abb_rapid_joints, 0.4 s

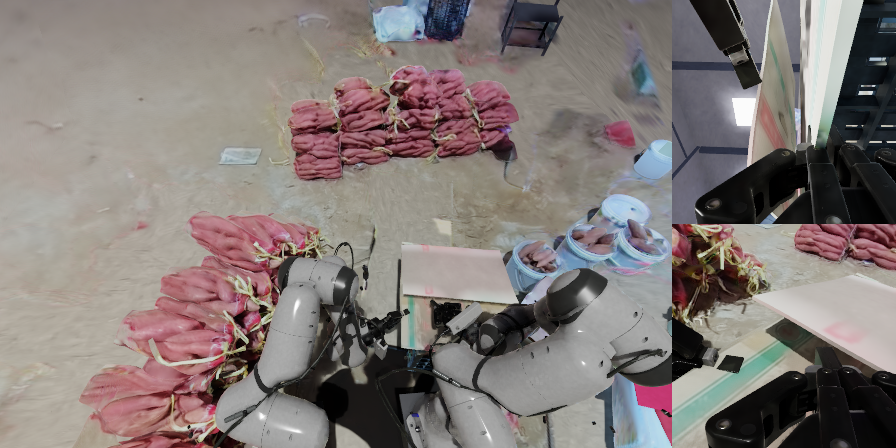R joints -81 27 30 -159 103 125 -13, 367 -313 387, 82 42 -39, 49 -87 9, 0. L joints -18 63 -10 -127 -135 87 102, 366 -218 314, 35 -93 5, 1 -5 -100, 9. Camera -93 77 1508, 61 -3 -79, -7 -100 -1
T_ROB_R: MoveAbsJ [-80.9,27.3,30.5,-159.1,102.6,125.5,-13.0], vmax, fine, tool0;
T_ROB_R: g_MoveTo 0.4;
T_ROB_L: MoveAbsJ [-18.5,63.0,-10.4,-126.9,-134.6,87.2,101.6], vmax, fine, tool0;
T_ROB_L: g_MoveTo 8.6;

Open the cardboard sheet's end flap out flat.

T_ROB_R: MoveAbsJ [-73.1,41.8,29.7,-147.8,109.5,129.4,-18.4], vmax, fine, tool0;
T_ROB_R: g_MoveTo 0.0;
T_ROB_L: MoveAbsJ [-18.6,62.8,-10.4,-127.1,-134.8,87.8,101.4], vmax, fine, tool0;
T_ROB_L: g_MoveTo 0.3;
